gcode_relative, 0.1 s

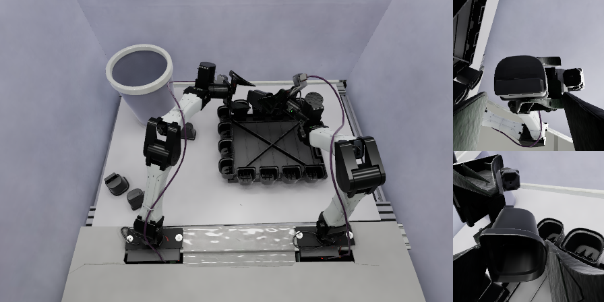R 473 -112 228, 74 67 1, 59 -64 -48, 60. L 490 -51 224, 19 -94 -28, 44 -18 88, 85. Camera -169 45 960, 49 0 -87, -2 -100 -1

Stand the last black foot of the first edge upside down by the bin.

T1 G91 G1 X0.2 Y0.2 Z-0.3 A0.1 B0.1 C0.2 S19.4
T2 G91 G1 X0.7 Y-4.1 Z-1.4 A0.0 B0.0 C0.0 S85.6
